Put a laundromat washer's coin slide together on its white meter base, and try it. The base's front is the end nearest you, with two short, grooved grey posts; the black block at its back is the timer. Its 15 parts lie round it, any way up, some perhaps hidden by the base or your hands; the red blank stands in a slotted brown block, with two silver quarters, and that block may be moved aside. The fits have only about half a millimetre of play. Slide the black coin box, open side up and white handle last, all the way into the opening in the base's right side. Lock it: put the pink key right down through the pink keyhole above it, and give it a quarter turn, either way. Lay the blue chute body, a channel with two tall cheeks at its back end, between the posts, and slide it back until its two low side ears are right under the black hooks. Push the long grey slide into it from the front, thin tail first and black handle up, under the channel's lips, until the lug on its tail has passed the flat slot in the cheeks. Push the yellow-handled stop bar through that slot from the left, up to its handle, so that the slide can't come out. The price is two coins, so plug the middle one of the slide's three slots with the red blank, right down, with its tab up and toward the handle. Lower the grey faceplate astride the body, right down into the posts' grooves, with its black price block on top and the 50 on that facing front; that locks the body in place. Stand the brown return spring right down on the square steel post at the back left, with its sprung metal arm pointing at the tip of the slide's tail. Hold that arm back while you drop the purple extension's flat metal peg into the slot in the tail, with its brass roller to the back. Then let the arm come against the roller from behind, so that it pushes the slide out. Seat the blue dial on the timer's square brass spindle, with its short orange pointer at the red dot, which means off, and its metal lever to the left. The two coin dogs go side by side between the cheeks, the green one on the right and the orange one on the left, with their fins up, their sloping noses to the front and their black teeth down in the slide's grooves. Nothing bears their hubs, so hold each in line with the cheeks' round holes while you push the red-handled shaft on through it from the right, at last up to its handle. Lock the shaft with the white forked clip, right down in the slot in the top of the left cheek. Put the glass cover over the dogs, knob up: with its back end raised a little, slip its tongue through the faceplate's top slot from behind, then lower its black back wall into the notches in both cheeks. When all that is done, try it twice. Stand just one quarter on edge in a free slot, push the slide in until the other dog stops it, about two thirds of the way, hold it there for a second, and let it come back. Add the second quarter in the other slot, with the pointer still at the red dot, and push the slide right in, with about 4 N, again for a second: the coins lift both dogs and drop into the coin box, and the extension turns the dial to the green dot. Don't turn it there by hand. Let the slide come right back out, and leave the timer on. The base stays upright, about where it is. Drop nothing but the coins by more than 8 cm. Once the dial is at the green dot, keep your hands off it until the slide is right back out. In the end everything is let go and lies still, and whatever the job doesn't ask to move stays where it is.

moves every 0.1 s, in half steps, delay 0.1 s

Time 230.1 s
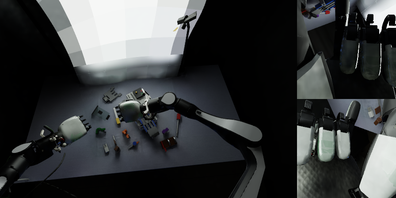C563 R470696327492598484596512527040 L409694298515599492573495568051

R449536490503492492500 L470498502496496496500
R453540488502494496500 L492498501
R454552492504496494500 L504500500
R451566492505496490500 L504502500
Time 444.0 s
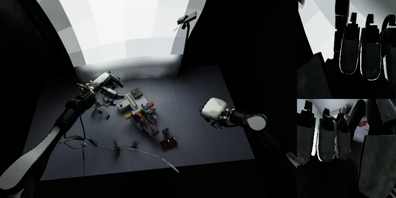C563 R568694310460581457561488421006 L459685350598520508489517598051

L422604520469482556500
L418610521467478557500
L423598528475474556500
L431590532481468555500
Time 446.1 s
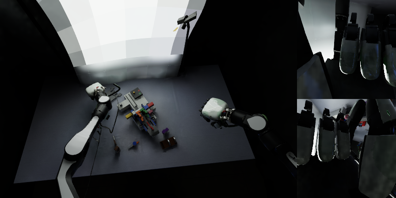C563 R568694310460581457561488421006 L423735365537585538428500569052

L508518501500502500460
L506508500502502500460
L504502500502502500460
L500502498500502500466
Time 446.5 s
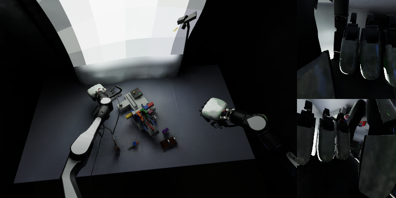C563 R568694310460581457561488421006 L424738365537584539428499570038

L502504498498500500466
L502502500500500500466
L500496502
L500492502
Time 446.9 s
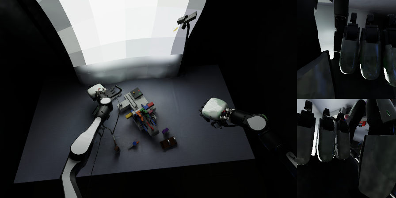C563 R568694310460581457561488421006 L424738365537584539429499570038

L500482502
L502472500
L498452502
L496438502
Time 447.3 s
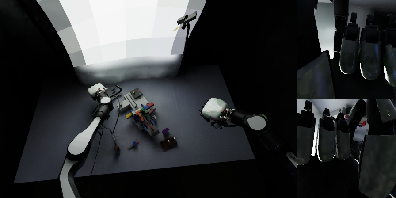C563 R568694310460581457561488421006 L425734365538585537430500571038

L494454503
L492480501
L494498500
hold
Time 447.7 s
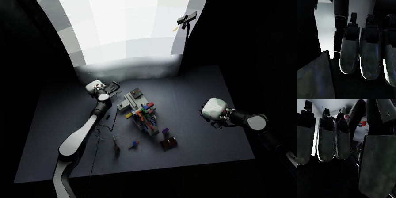C563 R568694310460581457561488421006 L424729365538584538429499571038

hold
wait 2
L502486498
L506474497502504504490
L517446491501510512490
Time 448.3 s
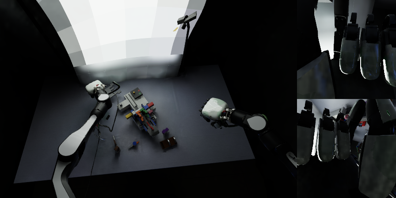C563 R568694310460581457561488421006 L425727365537585538430499571038

L521426484502516518490
L536406477506522523490
L543400469505526531490
L553400462505532537490
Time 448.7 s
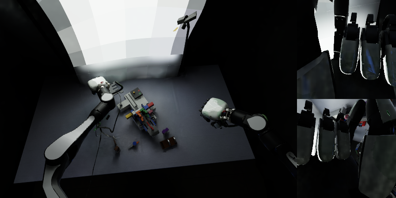C563 R568694310460581457561488421006 L431711361527590534442487580038

L562404459507536541490
L572412456506540543490
L576416454506542545490
L580426452508544547490
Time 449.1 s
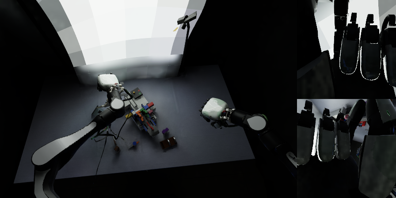C563 R568694310460581457561488421006 L444693353506595532473471592038

L582434451508546547490
L587450449506546549490
L592460449506548547490
L591474447506548547490
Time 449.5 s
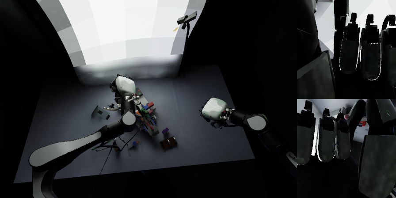C563 R568694310460581457561488421006 L456682345486592536508464593038

L591486447506548549490
L589500447506548549490
L589508447506548549490
L587526447504548548490
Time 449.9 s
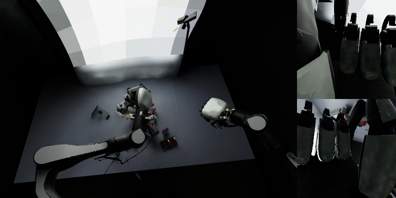C563 R568694310460581457561488421006 L472679336467582547548472583038

L587540449504546547490
L574560456503540540490
L563574463503534534490
L544574476502524524490
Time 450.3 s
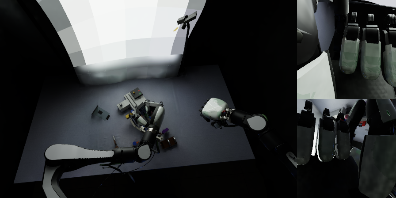C563 R568694310460581457561488421006 L488690326458567562578492562038

L531570485501516516490
L517538493501508508490
L506514499
L504498500
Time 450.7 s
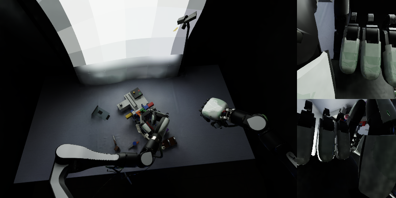C563 R568694310460581457561488421006 L492700324458564564583498556038

hold
hold
hold
L498502498
L496504496502498500490
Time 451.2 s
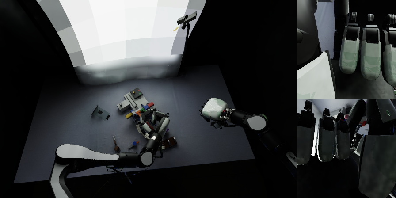C563 R568694310460581457561488421006 L492699324458564565583498556038

L496504498
L498504498
L500506500
L500506500
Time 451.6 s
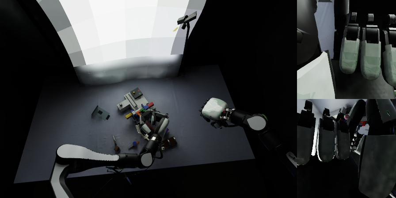C563 R568694310460581457561488421006 L491700323458563565582497557038

L500508500
L502510500
L502506500
L500504500
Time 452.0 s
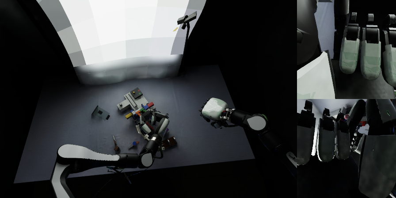C563 R568694310460581457561488421006 L491701323458563565583497556038

L498504500
L498504500
L498504500
L498504500
hold
L498494500
L496484498
L496488496
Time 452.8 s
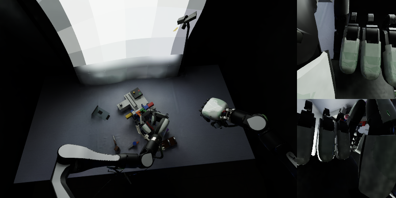C563 R568694310460581457561488421006 L491701323457563565582497557038

L498488498
L500494500
L504498500
L504500500
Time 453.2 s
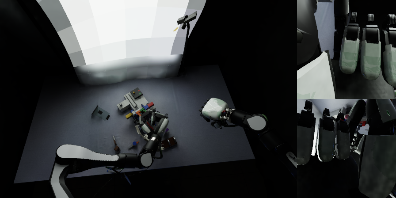C563 R568694310460581457561488421006 L491701323457564564582498557038

L504502500
L504504498
L504506498
hold
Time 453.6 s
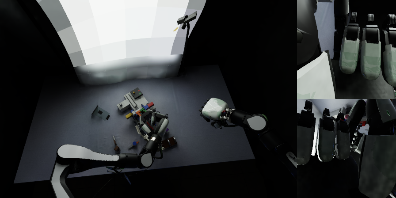C563 R568694310460581457561488421006 L491702323458563565582497556038

hold
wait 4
L500500500
L500502500
L502508500
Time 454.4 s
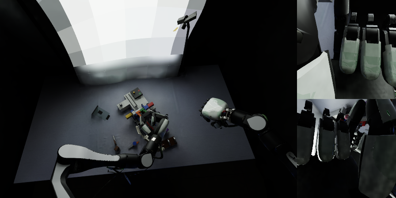C563 R568694310460581457561488421006 L491702323458563565582497557038

L502514500
L502518500
L502512500
L502510500
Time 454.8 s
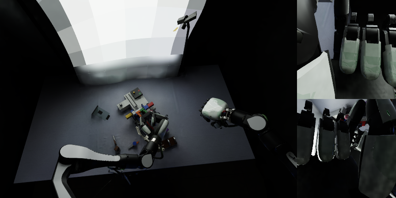C563 R568694310460581457561488421006 L491704323457563565582497557038

L502512500
L502512502
L502506502
L502504500
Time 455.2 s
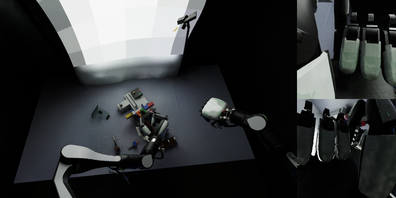C563 R568694310460581457561488421006 L491706323457562565582497557038

L500504500
L500504502
L500504500
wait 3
L500502500498500500519
L500502500498500500519
L500502500498500500515
L500498500500500502509
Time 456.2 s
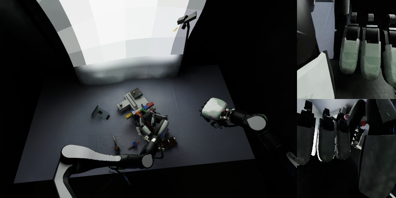C563 R568694310460581457561488421006 L491706323458563565582497557043

L502498500502500502507
L500498500500500500506
L500498500500500500505
hold
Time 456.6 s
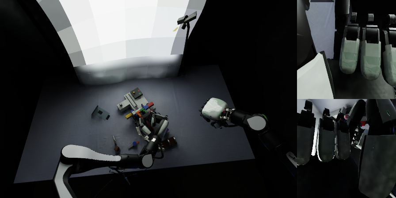C563 R568694310460581457561488421006 L491706323457563565582497557047

L502500496
L505498492
L511496485
L518494477
L520494474
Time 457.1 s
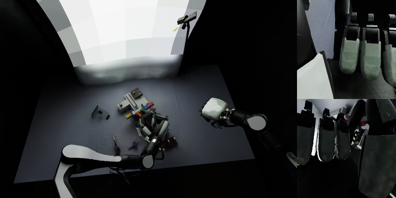C563 R568694310460581457561488421006 L492706321456563565582498557047

L520496474
L516498477
L514498481
L511498485
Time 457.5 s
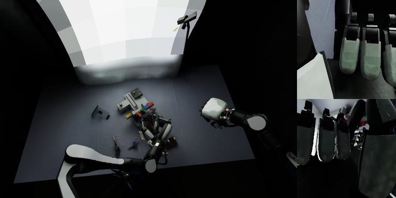C563 R568694310460581457561488421006 L495705318457563565582498557047

L511496487
L509496485
L509496487
L507498491
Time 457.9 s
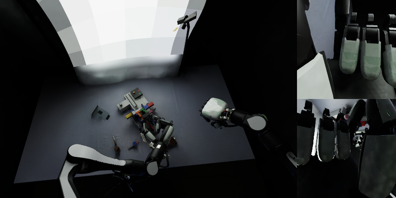C563 R568694310460581457561488421006 L497704315457563565582498557047

L504500496
hold
hold
hold
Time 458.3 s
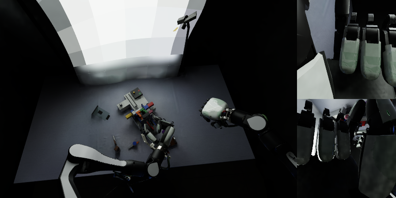C563 R568694310460581457561488421006 L497704314457563565582498557047

hold
R474500496500490502500 L488488501502498502500
R451498492500478502500 L476476504504496504500
R415496485500462504507 L452458502505492510500
R391494483499450508507 L432442500507488515500
R373494477499444510510 L416430495506486519500
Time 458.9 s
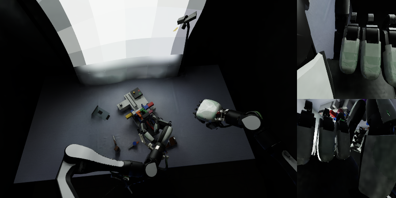C563 R560694308467581451572488432007 L492699314452559565581501559047

R368496475499442508509 L406422494508484521500
R365502477499440508513 L398420494508482521500
R367504479499440508512 L396420493508482521500
R368512475498440506515 L396422493508482523500
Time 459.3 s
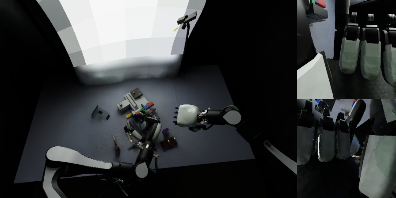C563 R533694303486579441595494468015 L473683313436545562573511568047

R372520475498440506513 L394422491508480523500
R368526473498440506515 L394422491508480523500
R370530471496442506512 L394422491508482523500
R370534471498442506514 L392426491508480523500
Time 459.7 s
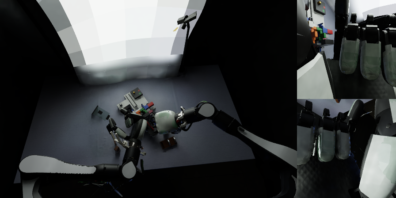C563 R511697299505580440600498506026 L455668311423530556562518576047

R370538471498442504512 L390428491508480523500
R370544469498442504511 L390428491510480523500
R370548469496444506508 L389428489510480523500
R372552467496444506506 L382430490510478525500
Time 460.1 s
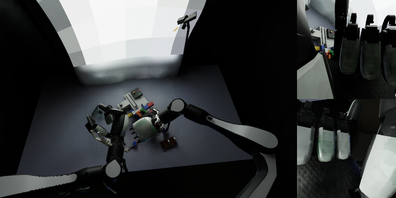C563 R491703296522581445593501537033 L438656310414515549551523583047

R374556467498444504505 L378432490510478525500
R374558467498446504505 L379434488510478527500
R374560465498446504505 L379434486510478527500
R376560466498448502500 L379436486510478527500
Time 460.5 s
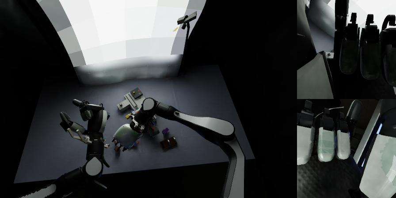C563 R468715292538582457571504571035 L415642308407494537534526590047

R379560464496448502500 L379438486512478527500
R418536469496468502500 L377442486510478529500
R456518474496484500500 L379444486510478529500
R483506485 L377446486510478529500
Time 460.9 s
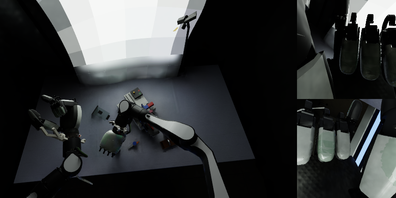C563 R454722288545582466554506584035 L396632307406477526520525595047

R496504498 L379446486509478531500
L379448486509478533500
L381448488509478533500
L392450493507480533500
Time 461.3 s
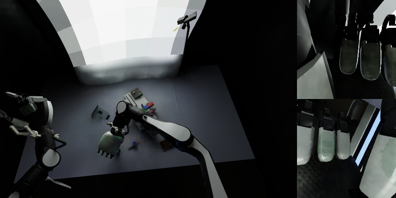C563 R453722288546582466553506585035 L373623305410459511503520598047

L400454494507482531500
L412458495505484531500
L426462500502484530500
L462476503500490520500
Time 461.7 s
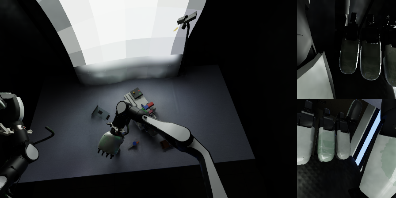C563 R453722288546582466553506585035 L353615303417444498488514598047

L490490503499496510500
hold
hold
hold
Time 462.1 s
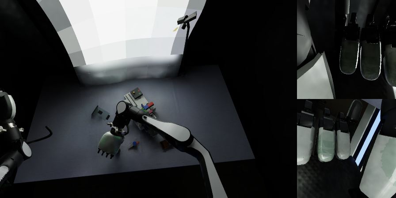C563 R453722288546582466553506585035 L350613303421439496484513598047

hold
R498510500
R498522500
R496538498
R496548498500502498500
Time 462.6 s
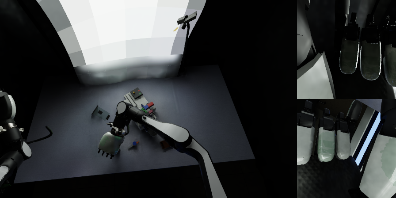C563 R452725288545582466552506585035 L350613303421439496485513598047

R494544496
R496534496
R496518496500500500463
R496506498500500500463
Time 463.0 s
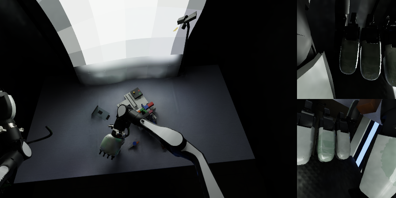C563 R452733287546582466553505585025 L350613303421439496485513598047

R498500498500500500478
R498500500500500500481
R498498500500500500481
R498498500500500500481
R498494502
R498490506
R498480504
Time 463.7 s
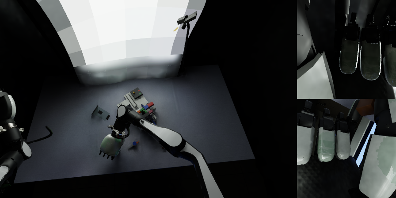C563 R452733288546582466553505585022 L350613303421439496485513598047

R498470502
R498452502
R500438504
R500454506
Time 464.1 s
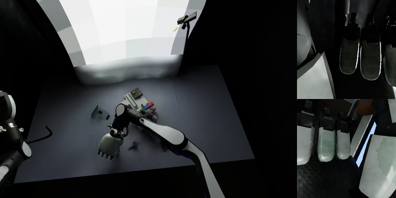C563 R451725287547581466553505585022 L350613303421439496485513598047

R499478508
R502494504
hold
hold
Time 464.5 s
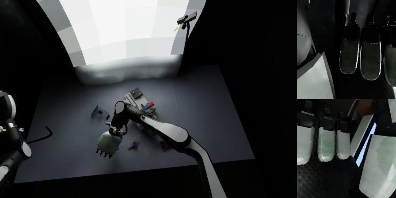C563 R451722288546582466553505585022 L350613303421439496485513598047

hold
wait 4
R490496505501506506490
R477494510501512508490
R454486526503526514490
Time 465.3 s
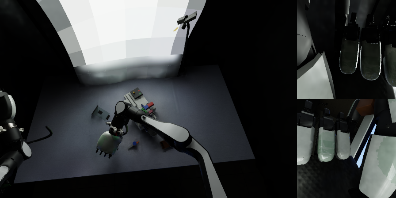C563 R449722289543583465556506583022 L350613303421439496485513598047

R434478541504536520490
R421466560506548527490
R418460569506554527490
R425454584504558524490
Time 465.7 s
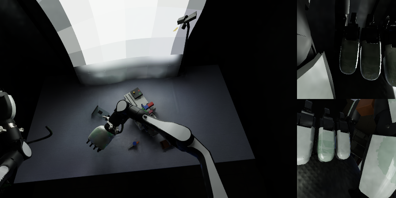C563 R437718296521588458573514566022 L350613303421439496485513598047

R434454591504560522490
R449454602502564520490
R463456605499566518490
R483462611497570512490
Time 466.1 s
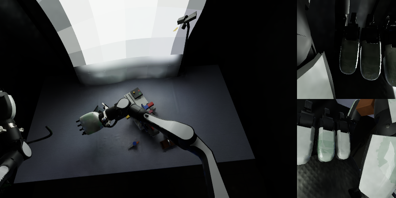C563 R423708316485589457592528526022 L350613303421439496485513598047

R497468610495570508490
R517476606492570503490
R532484601488570501490
R551496591486568497490
